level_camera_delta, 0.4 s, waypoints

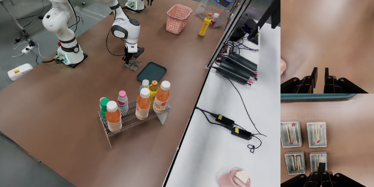R -50 844 920, -14 99 6, -54 -2 -84, 1. L 117 592 1380, 0 100 -8, -99 -1 -13, 18. Camera 884, 5 81 59, 100 -6 0

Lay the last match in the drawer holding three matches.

R495508505503502499499 L500500500500500500499
